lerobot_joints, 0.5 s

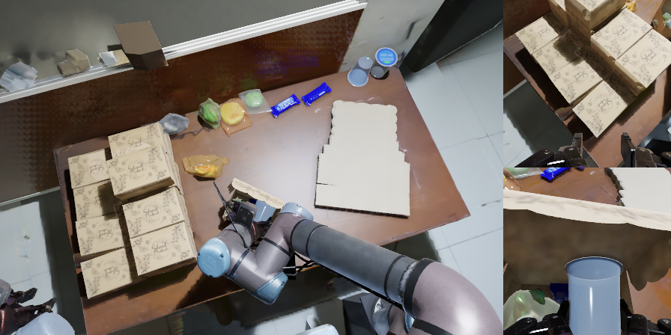R joints 130 -74 119 -131 -124 -99, 380 -12 74, 31 -46 -83, -67 -73 15, 54. L joints 113 -111 114 -100 -106 245, 314 509 304, 22 -20 -96, -67 -74 0, 45. Camera 215 66 1146, 28 -9 -95, -30 -96 0
{"right_j1.pos": 129.5, "right_j2.pos": -73.9, "right_j3.pos": 118.6, "right_j4.pos": -130.7, "right_j5.pos": -124.3, "right_j6.pos": -98.5, "right_grip.pos": 61, "left_j1.pos": 113.1, "left_j2.pos": -111.3, "left_j3.pos": 113.7, "left_j4.pos": -99.7, "left_j5.pos": -106.0, "left_j6.pos": 245.2, "left_grip.pos": 51}

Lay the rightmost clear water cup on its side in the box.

{"right_j1.pos": 129.5, "right_j2.pos": -73.2, "right_j3.pos": 119.0, "right_j4.pos": -131.8, "right_j5.pos": -124.3, "right_j6.pos": -98.5, "right_grip.pos": 35, "left_j1.pos": 113.1, "left_j2.pos": -111.3, "left_j3.pos": 113.7, "left_j4.pos": -99.7, "left_j5.pos": -106.0, "left_j6.pos": 245.2, "left_grip.pos": 51}
